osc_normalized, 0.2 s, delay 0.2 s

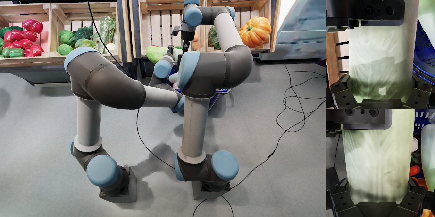R 631 -150 539, -28 7 -96, 93 -23 -29, 68. L 644 -72 544, 86 -21 -46, -45 11 -89, 69. Camera -200 4 1271, 54 -1 -84, -4 -100 -1

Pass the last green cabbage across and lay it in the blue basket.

[0.002, 0.004, -0.009, -0.002, 0.004, 0.000, 0.35, -0.016, 0.022, 0.011, 0.000, 0.000, 0.000, -1.00]
